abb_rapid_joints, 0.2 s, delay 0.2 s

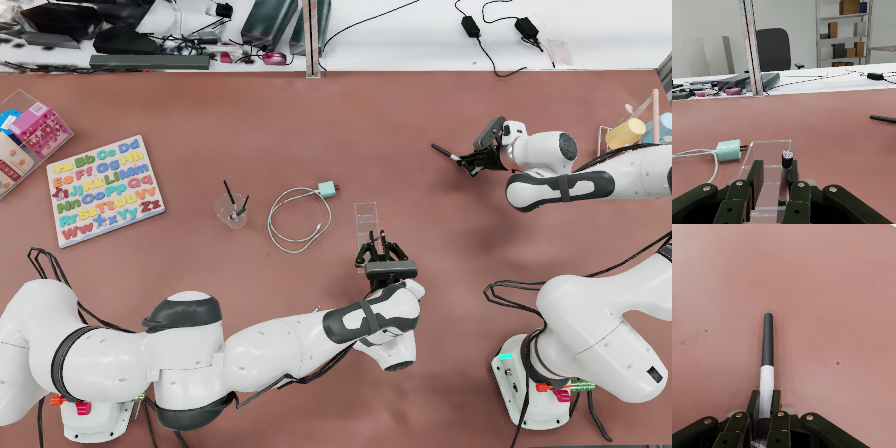R joints -56 56 45 -127 -51 182 -28, 608 -447 17, 42 49 -76, 76 -65 0, 15. L joints -106 64 28 -78 60 115 -128, 320 -154 109, 98 6 -20, 4 -100 -8, 26. Camera -167 -20 1220, 43 -2 -90, -3 -100 1
T_ROB_R: MoveAbsJ [-56.4,56.3,45.2,-126.5,-50.6,182.3,-28.2], vmax, fine, tool0;
T_ROB_R: g_MoveTo 14.5;
T_ROB_L: MoveAbsJ [-105.6,64.0,28.0,-78.1,60.4,114.5,-128.3], vmax, fine, tool0;
T_ROB_L: g_MoveTo 26.2;

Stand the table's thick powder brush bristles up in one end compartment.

T_ROB_R: MoveAbsJ [-56.4,55.8,45.2,-127.0,-50.5,182.0,-27.9], vmax, fine, tool0;
T_ROB_R: g_MoveTo 0.0;
T_ROB_L: MoveAbsJ [-106.4,62.9,27.8,-79.2,60.4,114.0,-128.4], vmax, fine, tool0;
T_ROB_L: g_MoveTo 25.5;
